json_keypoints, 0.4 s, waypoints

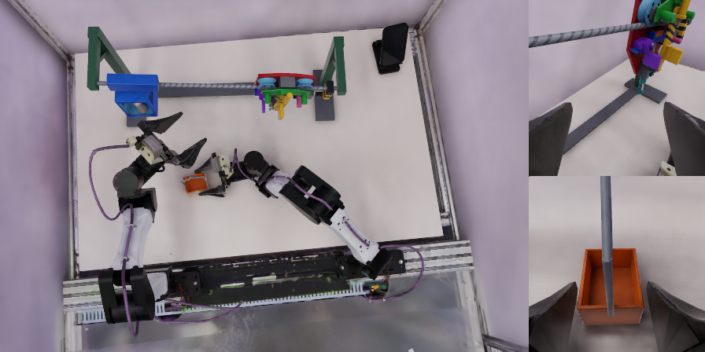R 298 181 29, -12 99 0, 99 12 -1, 69. L 381 164 316, 59 -77 22, -79 -61 1, 85. Camera 40 21 1391, 19 -3 -98, -10 -99 1
{"right": {"points": [312.0, 62.0, 29.1, 254.2, 176.1, 29.6, 342.2, 186.3, 28.8]}, "left": {"points": [309.4, 256.3, 289.5, 339.0, 131.6, 316.7, 422.5, 195.6, 316.1]}}

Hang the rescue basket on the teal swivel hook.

{"right": {"points": [311.5, 62.1, 26.4, 253.8, 176.1, 24.8, 340.9, 186.4, 24.7]}, "left": {"points": [309.4, 256.3, 289.5, 338.7, 131.4, 316.7, 422.7, 195.8, 316.1]}}
